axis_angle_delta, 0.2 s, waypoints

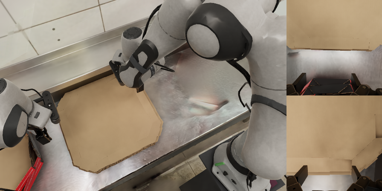R 509 -135 94, 2 1 -100, 100 -1 2, 85. L 432 293 172, 2 0 -100, -100 -1 -2, 86. Camera 6 75 988, 42 -22 -88, -45 -89 0

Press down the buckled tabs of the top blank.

right position: 1.1 1.3 -2.8; rotation: -0.09 0.98 0.19 2.1; gripper: 8.6
left position: -0.2 0.7 0.2; rotation: 0.28 0.70 -0.66 1.1; gripper: 8.6
